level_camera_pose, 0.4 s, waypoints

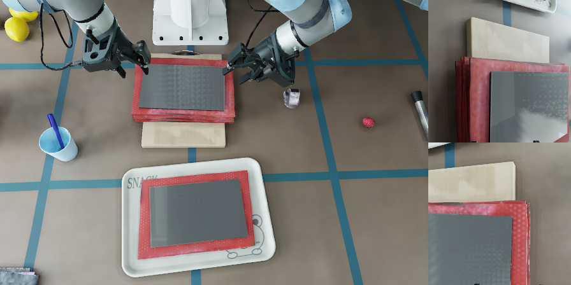R -186 685 519, 27 96 0, -96 27 0, 66. L 85 683 516, -64 77 -1, -77 -64 1, 61. Camera 799, 4 91 41, 100 -5 0
R454671380527596500404527500066 L521671379436577499423436501061

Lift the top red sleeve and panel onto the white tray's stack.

R454674380527596500404527500065 L521673380436577500423436500060
